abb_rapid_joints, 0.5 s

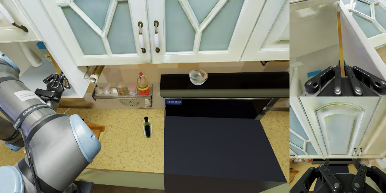R joints -117 -60 -128 -29 113 -17, 370 -528 1194, 84 1 -55, 1 -100 0, 87. L joints -31 -170 -88 -231 32 -25, 575 550 810, 90 -16 41, -1 -94 -34, 11. Camera -2 -1 1292, 64 14 -76, 9 -99 -11
T_ROB_R: MoveAbsJ [-117.3,-59.6,-128.1,-29.2,112.8,-16.5], vmax, fine, tool0;
T_ROB_R: g_MoveTo 87.5;
T_ROB_L: MoveAbsJ [-31.5,-169.9,-88.3,-231.0,32.0,-24.6], vmax, fine, tool0;
T_ROB_L: g_MoveTo 11.3;

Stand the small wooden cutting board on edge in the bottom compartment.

T_ROB_L: MoveAbsJ [-31.7,-171.0,-87.5,-231.2,32.2,-24.3], vmax, fine, tool0;
T_ROB_L: g_MoveTo 28.2;
